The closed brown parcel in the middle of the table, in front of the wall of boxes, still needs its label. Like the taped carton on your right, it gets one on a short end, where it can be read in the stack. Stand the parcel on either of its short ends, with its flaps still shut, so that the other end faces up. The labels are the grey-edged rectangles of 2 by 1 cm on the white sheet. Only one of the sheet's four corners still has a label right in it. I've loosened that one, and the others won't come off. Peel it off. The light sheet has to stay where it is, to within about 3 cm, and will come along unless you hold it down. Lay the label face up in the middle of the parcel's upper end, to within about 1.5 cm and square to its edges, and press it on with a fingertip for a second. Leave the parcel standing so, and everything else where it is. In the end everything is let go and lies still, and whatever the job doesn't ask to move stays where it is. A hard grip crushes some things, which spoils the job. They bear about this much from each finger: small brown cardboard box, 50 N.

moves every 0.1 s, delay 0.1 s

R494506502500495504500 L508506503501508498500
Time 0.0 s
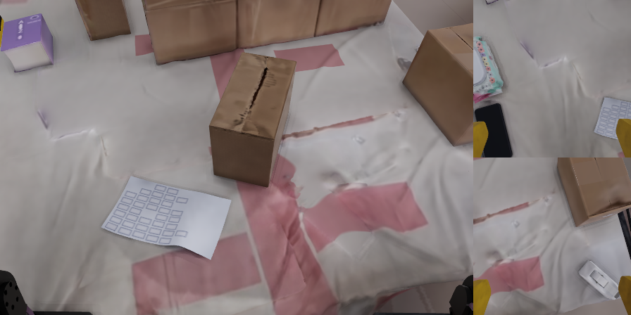C553 R589561342503587550600498497095 L412563345502587549600500497094

R488512504500491508500 L515511507503515495500
R478520508500486511500 L526519512504522493500
R472523512502484513500 L535519516507525492500
R476515512504487510500 L530510514508520494500
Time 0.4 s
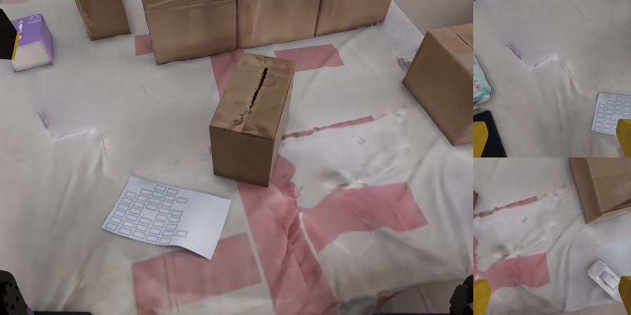C553 R586568342492589546600506504095 L417570347513588545598495482094

R474514513505486511500 L532508516510521493500
R471513515506485511500 L533508518511522492500
R474511512506487510500 L529508515509519493500
R472513512505486511500 L531510516508520493500
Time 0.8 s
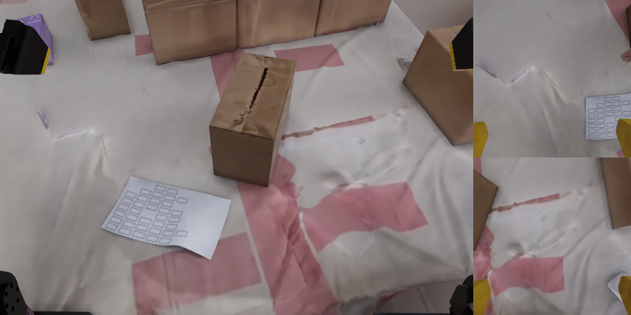C553 R580575345479587544598516514095 L425576351527585546593490464094

R471515514506485512500 L534512519509522492500
R474512512505487510500 L529513516507519493500
R472515512505486511500 L531517517506520492500
R471516514505485512500 L533516519507521492500
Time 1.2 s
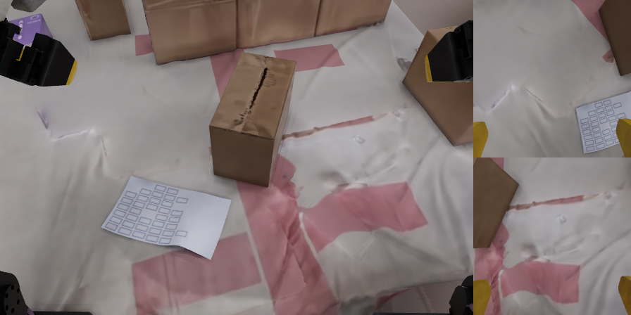C553 R574580347467584544594524524095 L433581355539581544585487449094

R474515512504487511500 L529512516506519493500
R473517512503486512500 L531515516506520492500
R471517513504485513500 L533516516507522491500
R474513510504487511500 L530513513506519492500
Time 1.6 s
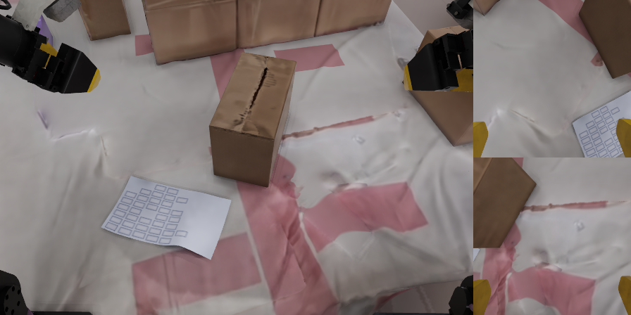C553 R568587350455580539588533534095 L441587360551577538573484434094

R472516510504486512500 L532516513506520491500
R470516511505485513500 L534516514507522490500
R473514509504487512500 L530512512506519491500
R472516510504486512500 L532516512506520491500
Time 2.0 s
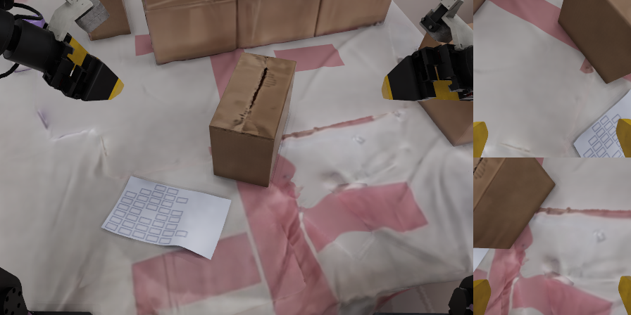C553 R561594353444575534581541543095 L449594364562573530559482421094

R470516510504485513500 L534515512507522490500
R474513508504487512500 L529510510506519491500
R472516507503486513500 L531512512506520491500
R470516508504486514500 L533508515508522490500
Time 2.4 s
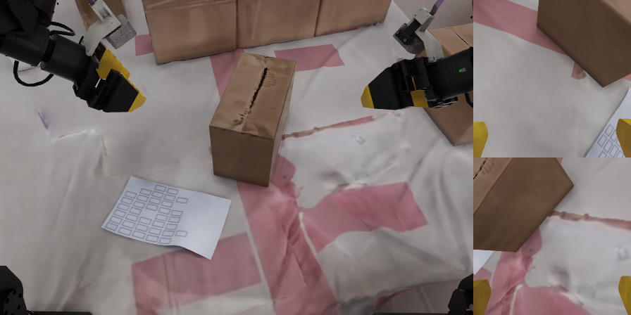C553 R556600356434570528572547551095 L456602367570569519544480413094

R473512506504487513500 L530502514508519490500
R471515506503487514500 L532507512507520489500
R470516506503486515500 L534510510507522489500
R474512505503487513500 L529506509506518490500
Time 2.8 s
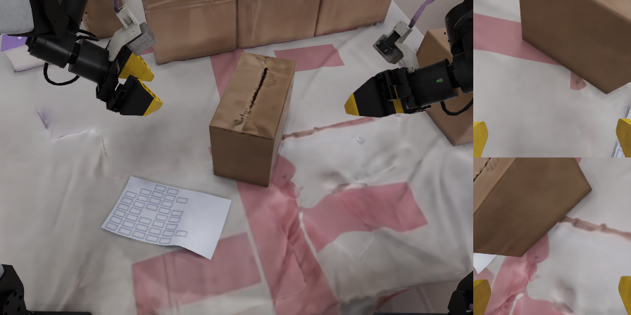C553 R549606359425563521561553559095 L465607372577564510526483405094

R472514504502486514500 L532510507505520490500
R471512505503486514500 L532510504504521489500
R473507506504488513500 L529507505504518489500
R474505507504489513500 L528509499502518490500
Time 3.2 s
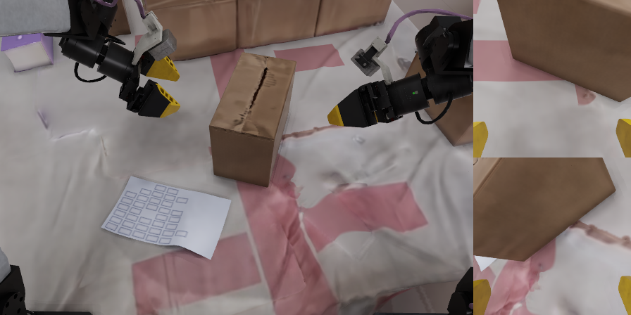C553 R542615359418556511549559564095 L474613377581559499507489401094

R477500508505490513500 L525507495500516491500
R477500508505490513500 L524504498500515491500
R479501506503491512500 L522504496499513491500
R483498503503493510500 L516502493498510492500
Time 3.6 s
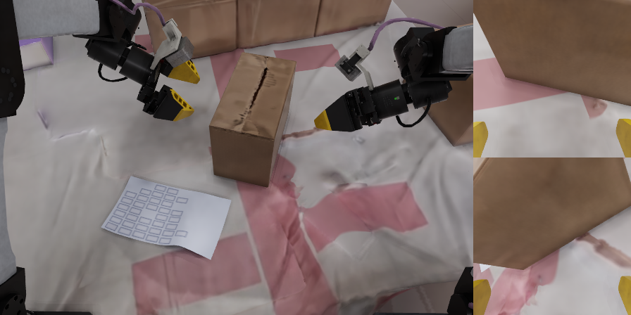C553 R537618362414550506540561568095 L480617378582556489492492401094

R485496502503493509500 L513501491498510493500
R486494502502493509500 L512499491497510493500
R486495502501492510500 L513499492497510493500
R486497499500492510500 L513501491497510493500
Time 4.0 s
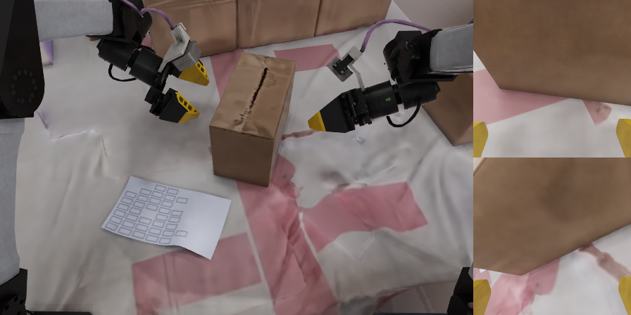C553 R534619364411546503534560573095 L483618379583554484484495401094

R487498496499493510500 L512501489496510493500
R487498495498493510500 L512501489496509493500
R489496496498494508500 L510499490495507494500
R491494496498496507500 L507498489494505495500
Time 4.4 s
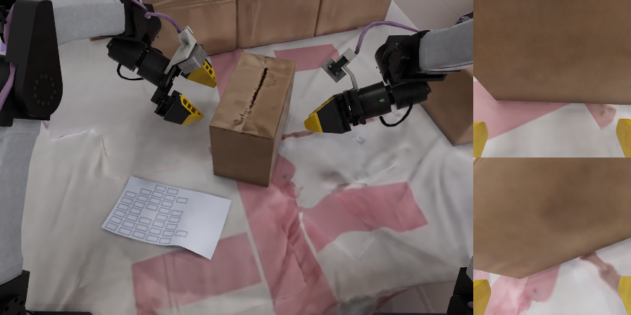C553 R532620365409542498527561574095 L486620378582552477475497403094

R493493495498497506500 L505496491494503495500
R493493495498498506500 L504496491494501495500
R493493495497498506500 L504496492494501495500
R493494495497498505500 L504497493494501496500
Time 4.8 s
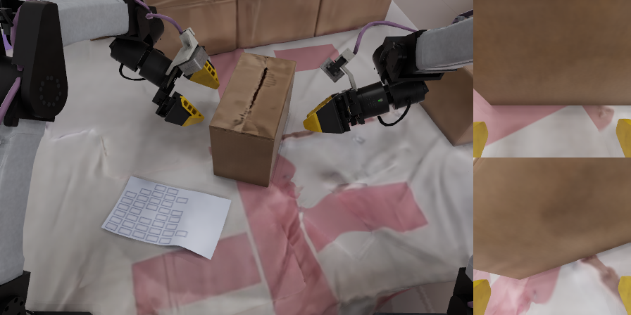C553 R532620364409541498525561575095 L486620377582551476473497404094

R494495496498498504500 L503498494495500497500
R497497498498499503500 L503499496496500498500
L502498498
hold
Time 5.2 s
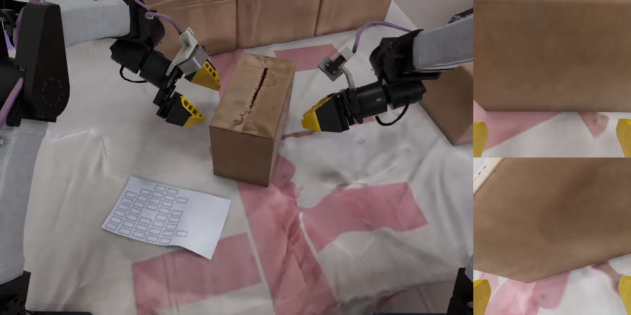C553 R530619363407537495522564574095 L487619376584548473473494404094

hold
hold
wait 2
R489496503502501500500 L510495497502500500500
R476491505504501500500 L521490493
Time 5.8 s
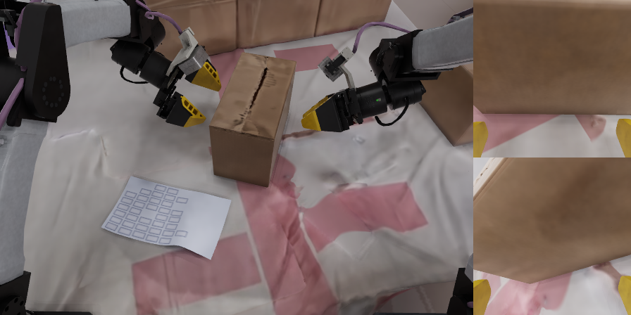C553 R530618363407537495522564574095 L487619376584547473473493404094

R472491504503501500500 L525491490
R474490503502501500500 L524487491
R482486505503501501500 L521478493503500497500
R486484505505500502500 L520473493503501494500
